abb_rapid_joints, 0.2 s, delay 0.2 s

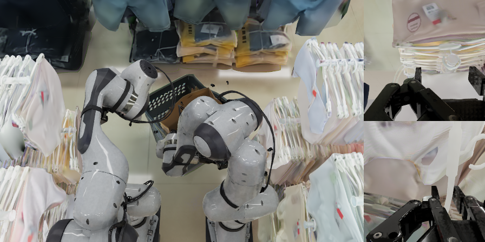R joints 9 15 34 -153 -46 81 -31, 229 -229 774, -6 -99 -11, -91 1 41, 25. L joints -2 -48 -5 -147 39 92 -104, 291 333 1035, -4 68 -74, -100 -5 0, 66. Camera -256 -22 1996, 48 3 -88, 3 -100 -1
T_ROB_R: MoveAbsJ [8.8,14.8,34.1,-152.7,-45.9,80.8,-31.2], vmax, fine, tool0;
T_ROB_R: g_MoveTo 25.2;
T_ROB_L: MoveAbsJ [-2.1,-47.8,-4.8,-147.0,38.8,92.2,-104.0], vmax, fine, tool0;
T_ROB_L: g_MoveTo 66.3;

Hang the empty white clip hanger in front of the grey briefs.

T_ROB_R: MoveAbsJ [12.2,29.3,28.8,-153.3,-56.0,86.2,-38.0], vmax, fine, tool0;
T_ROB_R: g_MoveTo 0.0;
T_ROB_L: g_MoveTo 65.9;
